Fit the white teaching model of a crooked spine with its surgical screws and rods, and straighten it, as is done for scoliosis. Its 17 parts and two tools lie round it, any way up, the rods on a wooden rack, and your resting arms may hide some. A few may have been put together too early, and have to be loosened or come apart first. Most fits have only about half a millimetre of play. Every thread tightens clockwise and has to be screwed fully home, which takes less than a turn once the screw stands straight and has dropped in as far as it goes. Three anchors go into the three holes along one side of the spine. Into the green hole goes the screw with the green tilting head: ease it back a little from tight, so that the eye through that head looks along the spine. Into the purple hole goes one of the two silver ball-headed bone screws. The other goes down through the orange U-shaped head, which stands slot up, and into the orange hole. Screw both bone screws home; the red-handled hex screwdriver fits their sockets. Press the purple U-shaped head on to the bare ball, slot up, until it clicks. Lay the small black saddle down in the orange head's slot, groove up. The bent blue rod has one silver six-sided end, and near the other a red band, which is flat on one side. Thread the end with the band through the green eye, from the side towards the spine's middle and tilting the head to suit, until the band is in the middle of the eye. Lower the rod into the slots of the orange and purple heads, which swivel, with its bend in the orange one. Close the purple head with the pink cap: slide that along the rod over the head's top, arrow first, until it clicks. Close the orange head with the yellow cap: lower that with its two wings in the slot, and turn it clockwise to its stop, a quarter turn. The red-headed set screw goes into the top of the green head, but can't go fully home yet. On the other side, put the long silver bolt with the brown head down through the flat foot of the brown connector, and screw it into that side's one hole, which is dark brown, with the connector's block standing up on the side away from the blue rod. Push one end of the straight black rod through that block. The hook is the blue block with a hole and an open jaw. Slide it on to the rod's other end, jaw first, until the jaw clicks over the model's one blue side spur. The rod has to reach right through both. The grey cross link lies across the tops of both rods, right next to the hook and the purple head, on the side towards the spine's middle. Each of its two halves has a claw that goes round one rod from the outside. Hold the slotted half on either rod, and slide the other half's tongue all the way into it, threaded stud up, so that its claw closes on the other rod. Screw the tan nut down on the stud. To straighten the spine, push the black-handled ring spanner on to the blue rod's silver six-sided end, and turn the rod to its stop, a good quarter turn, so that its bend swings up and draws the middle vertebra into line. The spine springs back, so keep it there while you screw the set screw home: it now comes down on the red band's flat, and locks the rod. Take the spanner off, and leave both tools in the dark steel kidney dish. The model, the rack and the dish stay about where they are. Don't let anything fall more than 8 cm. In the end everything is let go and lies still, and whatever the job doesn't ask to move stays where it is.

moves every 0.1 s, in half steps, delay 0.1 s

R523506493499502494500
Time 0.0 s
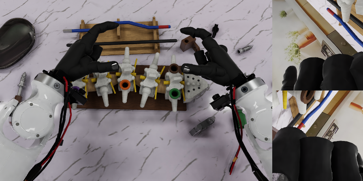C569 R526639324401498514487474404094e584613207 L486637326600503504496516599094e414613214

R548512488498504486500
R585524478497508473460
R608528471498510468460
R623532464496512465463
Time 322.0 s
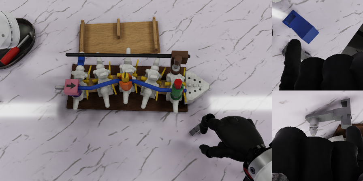C569 R538657279431572499480480404028e618578199 L385654332494599485405500532029e399588254

L502506496
hold
hold
hold
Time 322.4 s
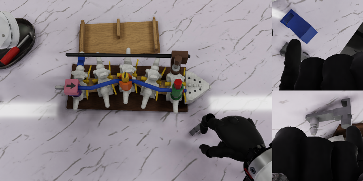C569 R538657279431572499480480404028e618578200 L385655332495599485405500531029e400589253

R498504520 L478500499
R496508538500502500500 L458500499
R493510545502504500500 L438498497
R491512543 L434500496498498500500
R491520527 L452510494e505516489
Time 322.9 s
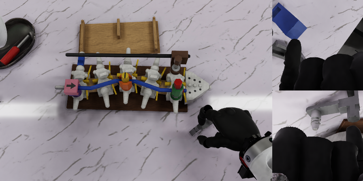C569 R538660286431572501479480404028e615584201 L376655332495599484405500532029e399590251

R490524513500502500500 L470520494e515524492
R490526501 L495534493
R490524501 L497532494
R494514501 L500530496
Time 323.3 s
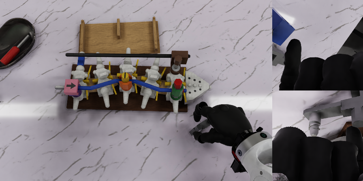C569 R536664288431572501478480405028e612588201 L372659331495599484405500531029e401592250

R496506500 L500528496
L500518498e516516498
L498506498e510512497
R498498500500500500473 L500502498500498498475
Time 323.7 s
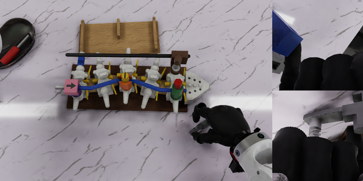C569 R536665288431572501478480405028e611590201 L372663331494598484405500531029e403594250

R498498500500500500473 L500500498500500500475
R498500500500500500492 L500500500500500500493
R500500500500500500492 L500500500500500500493
R500500502500500500492 L500500500500500500493
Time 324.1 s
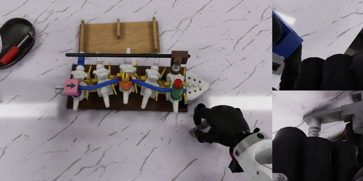C569 R536665288431572501478480405012e611590201 L372663331495599484405500531018e403595250

hold
hold
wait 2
R500480500 L500478500
R500458500 L500456500
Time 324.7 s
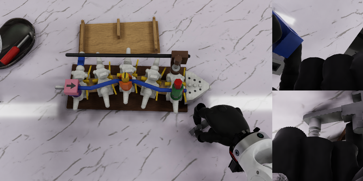C569 R536664288431572501478480405012e612589202 L372663331495598483405501531018e403595250

R484440496506488499492 L513442506500510500490
R467436492510476499492 L531440508500518500490
R435440486516454500492 L570450508502538500490
R411446483522438501492 L600460508502554500490e475506455
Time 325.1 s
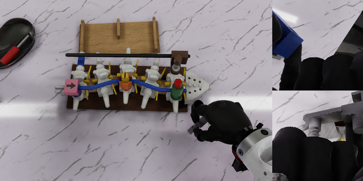C569 R531654287432573496490485402012e614586204 L376652331494598484408501539018e398592247

R397464488524434501492 L620476504500564498490e481510455
R390478493524434501492 L624484505500564496490
R389486505524432501492 L624498505500566498490
R389486517526432501492 L626516505500566498490
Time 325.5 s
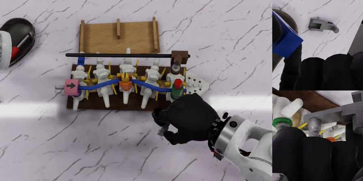C569 R506647283440576473544503410012e609593215 L403647334488599489438502579018e394593239

R396488530528434499492 L625526501500566498490
R400490530526434499492 L625526501500566498490
R418492530522444499492 L615522500500560500490
R432492530518452500492 L609520501500556500490
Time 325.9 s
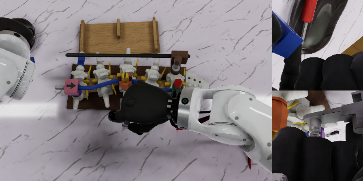C569 R486645287455581463579517441012e595602233 L427651335485599495480502598018e394594237

R453496523512466499492 L590516503500544498490
R466496518510476499492 L572512503500534498490
R485500508504488498492 L552506500500518500490
R496500503e502486520 L538504499
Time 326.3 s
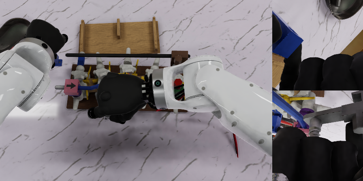C569 R479644291462584461588520457012e587603244 L441654335486599499504502600018e395595238

Re509488511 L522502501
L508502501
hold
hold
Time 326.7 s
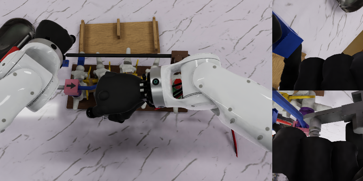C569 R479644291463584461589520458012e587602246 L445654335485599499505502600018e397596239

hold
L508496499
L514494498
L518494498
L520496498
L520498498
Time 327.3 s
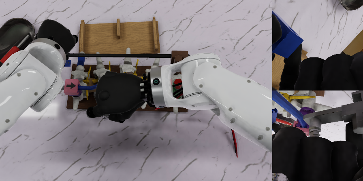C569 R479645291463584461589520458012e587602246 L447654335485599499504502600018e398597240

L520498498
L518494500
L516492500
L514486500500502502490
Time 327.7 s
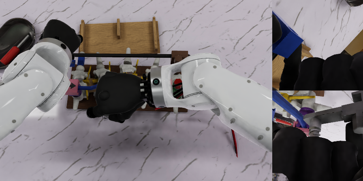C569 R479645291463584461589520458012e587602246 L450653335485599499504502600018e400598241

L512486497
L510488499
L506496499
hold
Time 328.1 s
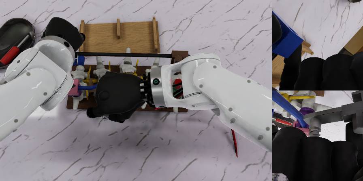C569 R479645291463584461589520458012e587602246 L452651335484599499505502600018e400598242

hold
L508498499
L512498499
L514498500
L514498500
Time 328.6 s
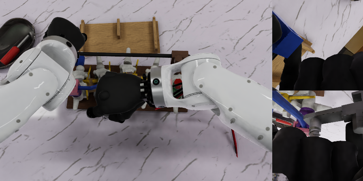C569 R479645291463584461589520458012e587602246 L453651335484599499505502600018e401598242

L514500500
L514500500
L510500499
L504498500
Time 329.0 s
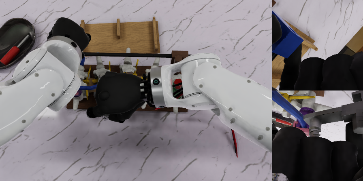C569 R479645291463584461589520458012e587602246 L456651334484599498505502600018e402599243

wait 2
L504500500
L508500501
L510500501
L510502501
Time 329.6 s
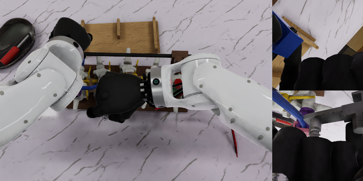C569 R479645291463584461589520458012e587602246 L457651334484599499505502600018e403599243

L512502501
L512500499
L512500499
L512502499
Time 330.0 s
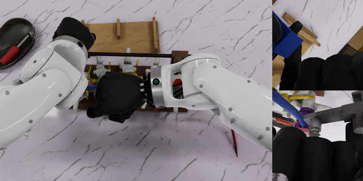C569 R479645291463584461589520458012e587602246 L459651335484599499505502600018e404600244

L508502501
L504500500
L504500498
L504502498
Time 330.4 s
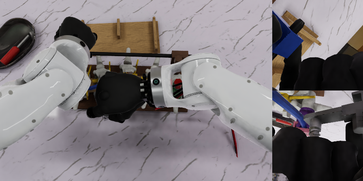C569 R479645291463584461589520458012e587602246 L460651335484599499505502600018e405600244

L504502498
L504502498
L504500498
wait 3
L502502498500500502518
L502502498500500502518
L500502498500500500509
L492498503
L492498503
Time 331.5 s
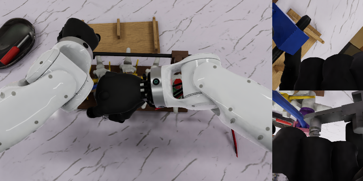C569 R479645291463584461589520458012e587602246 L461651334484599499506502600027e406600244

L494498501
L496498502
hold
hold
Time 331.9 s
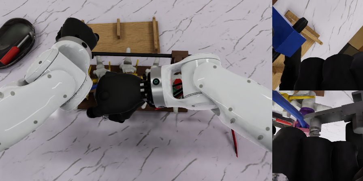C569 R479645291463584461589520458012e587602246 L460651334484599499505502600027e405600245

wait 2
L498476500
L498454500
L475442505504496497496
L451446506505492493500
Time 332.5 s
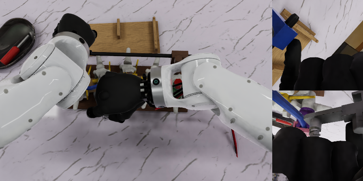C569 R479645291463584461589520458012e587602246 L459644334485599499504501600027e402598243

L407478507508484487500
L380504508512480483500
L361526504510478485500
L361530504510478485500
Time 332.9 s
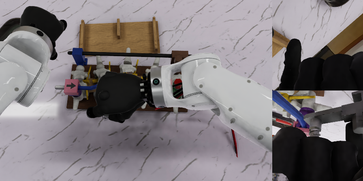C569 R479645291463584461589520458012e587602246 L441642336495600505494495600027e393593237

L357532503510476485500
L359534503508476485500
L357534503508476485500
L357532503510476485500
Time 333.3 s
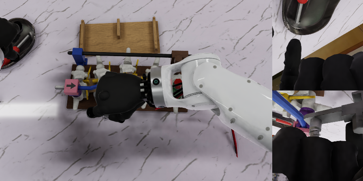C569 R479645291463584461589520458012e587602246 L415647338507599512477489597027e386588226

L357532503510476485500
L359534501508476485500
L361532502508476485500
L365530504510478485500
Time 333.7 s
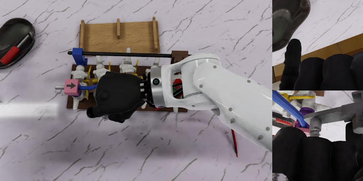C569 R479645291463584461589520458012e587602246 L384653340517596523459486590027e384587221

L385528502508480487500
L399524500505482489500
L431514504505488491500
L449510502505490495500
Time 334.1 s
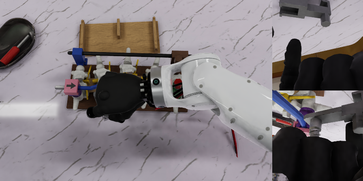C569 R479645291463584461589520458012e587602246 L366657340521593529449485585027e385589222

L478506501502496496500
L494504499
hold
hold
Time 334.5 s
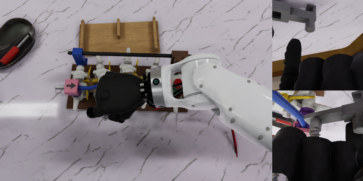C569 R479645291463584461589520458012e587602246 L362658341522592531446485583027e386590224

hold
L484506516
L466510532
L455512541500496500500
L455512543
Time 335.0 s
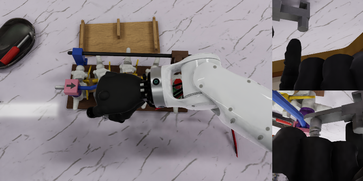C569 R479645291463584461589520458012e587602246 L358659344523592531447485583027e389591229

L472520531
L486526518
L499532508
L502530504
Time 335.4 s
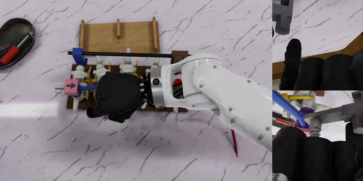C569 R479645291463584461589520458012e587602246 L353663350522592532446485582027e394592239

L502520502
L502508500
L502502500498500500474
L502502500498500500474
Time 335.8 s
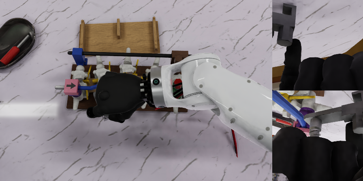C569 R479645291463584461589520458012e587602246 L353666350522592531445485582019e396593243

L500500500500500500493
L500502498500500500493
L500502498500500500493
hold
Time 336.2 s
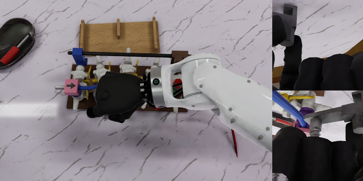C569 R479645291463584461589520458012e587602246 L353666350523592531445486582011e396593242

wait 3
R487482507498510496492 L500478500
R476466513497518492492 L500456500
R449464524493534487492 L518440500500508500493
R431474534490548481492 L539440497500516500493
R431484524490546483492 L577452493498528498493
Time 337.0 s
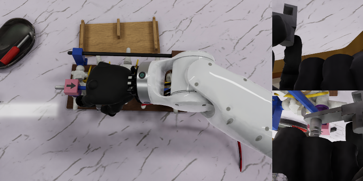C569 R473641296464586465579509440012e583604247 L355658350524592530448487584011e391591236

R439494519491538487492 L604464488496536498493
R465514510495522491492 L622470486495542495493
R484524500498508498492 L624468487495544495493
R500522500 L624468487497544496493
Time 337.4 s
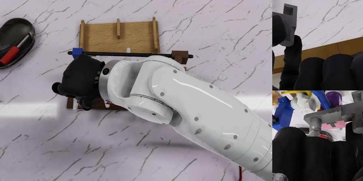C569 R463641300463588470564500423012e573607248 L380650347534592517474491596011e386587229

R498508498 L626470487497544496493
L624470487494544497493
L624466489496544498493
L626464491497544496493
